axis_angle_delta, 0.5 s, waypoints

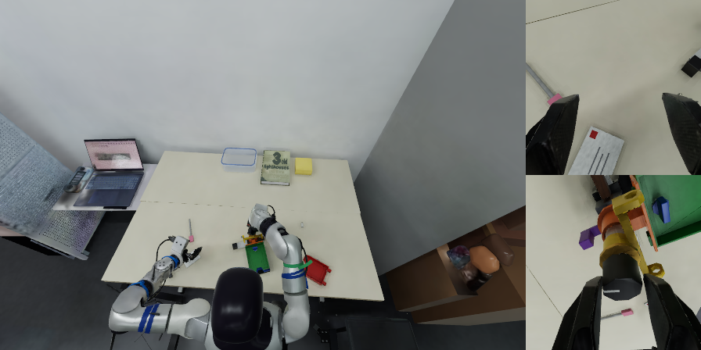R 336 10 153, 4 24 -97, -99 16 0, 27. L 281 255 115, 74 -36 -57, -44 -90 0, 59. Camera -48 -63 1021, 62 3 -79, 2 -100 -2

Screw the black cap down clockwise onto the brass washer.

right position: -0.1 0.1 -0.1; rotation: 0.02 0.01 -1.00 24.2; gripper: 0.0
left position: 0.0 0.0 0.0; gripper: 6.0
